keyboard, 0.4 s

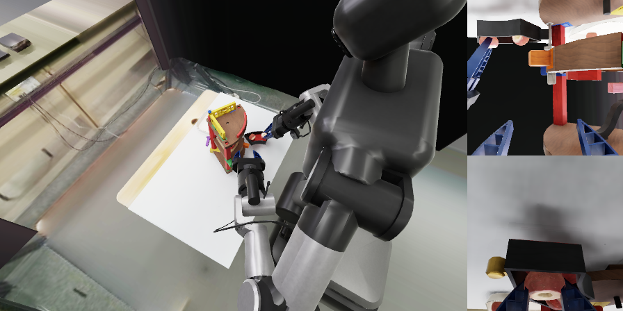R 148 845 623, -51 85 13, -23 0 -97, 24. L 51 740 458, -3 39 92, -100 -1 -3, 54. Camera 910, 0 86 51, 100 0 0

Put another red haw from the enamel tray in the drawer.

R> w1 x5
